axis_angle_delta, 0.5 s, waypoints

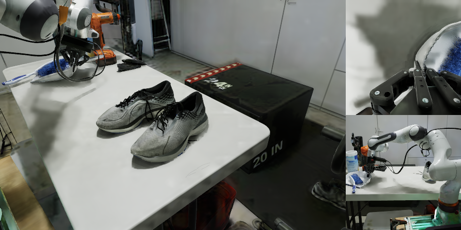R 527 510 32, -27 24 -93, -69 62 37, 7. Camera 136 -601 449, 57 61 -54, 72 -69 -3

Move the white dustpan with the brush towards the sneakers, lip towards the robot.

position: 0.0 -0.2 3.3; rotation: -0.78 -0.32 -0.54 0.9; gripper: 0.0
